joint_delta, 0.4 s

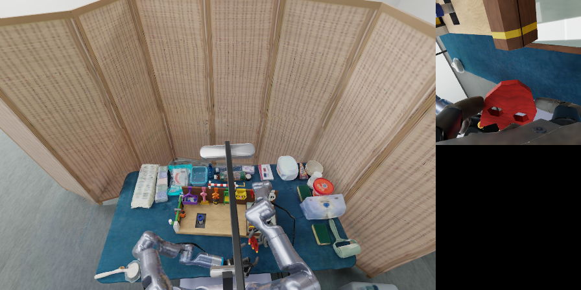R joints 108 -94 -60 -48 -155 84 -113, 271 -162 118, -12 77 -63, -28 -64 -72, 61, tips -15 89 130, -23 143 135, -28 81 85, -45 82 78, -63 85 72. L joints -54 -102 -9 -88 142 31 121, 208 -127 145, 73 -68 5, -58 -66 -49, 82, tips 0 74 139, 11 148 149, 16 84 79, 34 90 74, 51 88 66. Camera -105 22 1252, 69 -2 -73, -5 -100 -2

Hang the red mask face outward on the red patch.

R500500499500501500499455t500500500i500500500m500500500 L478471500563498527475498t500500500i500500500
